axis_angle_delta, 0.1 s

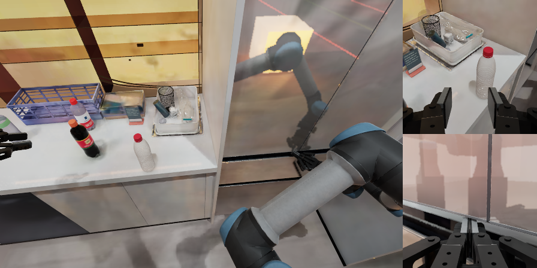R 520 -604 274, 76 64 4, 64 -77 0, 1. L 385 389 683, 53 -67 -52, -79 -62 0, 35. Camera -8 -58 1094, 66 -8 -75, -12 -99 0

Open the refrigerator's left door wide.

right position: 0.0 -0.1 0.4; rotation: -0.89 -0.45 0.00 0.3; gripper: 0.0
left position: 0.0 0.0 0.0; gripper: 3.5
